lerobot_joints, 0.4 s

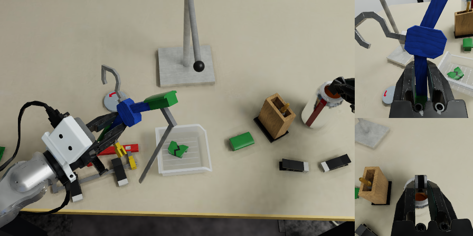R joints -56 -65 46 54 58 14 53, 411 -292 139, 76 44 -49, 50 -87 0, 14. L joints -66 75 -102 -4 -69 -37 -4, 340 93 142, 67 -74 -11, -74 -64 -22, 14. Camera 68 -2 670, 46 0 -89, 0 -100 0
{"right_j1.pos": -56.3, "right_j2.pos": -65.2, "right_j3.pos": 46.4, "right_j4.pos": 53.5, "right_j5.pos": 58.1, "right_j6.pos": 13.9, "right_j7.pos": 52.6, "right_grip.pos": 17, "left_j1.pos": -66.0, "left_j2.pos": 74.7, "left_j3.pos": -102.0, "left_j4.pos": -4.0, "left_j5.pos": -68.6, "left_j6.pos": -37.4, "left_j7.pos": -4.3, "left_grip.pos": 17}

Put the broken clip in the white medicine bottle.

{"right_j1.pos": -54.7, "right_j2.pos": -63.2, "right_j3.pos": 46.4, "right_j4.pos": 55.2, "right_j5.pos": 57.9, "right_j6.pos": 11.5, "right_j7.pos": 51.8, "right_grip.pos": 0, "left_j1.pos": -66.0, "left_j2.pos": 74.7, "left_j3.pos": -102.0, "left_j4.pos": -3.9, "left_j5.pos": -68.6, "left_j6.pos": -37.4, "left_j7.pos": -4.3, "left_grip.pos": 0}
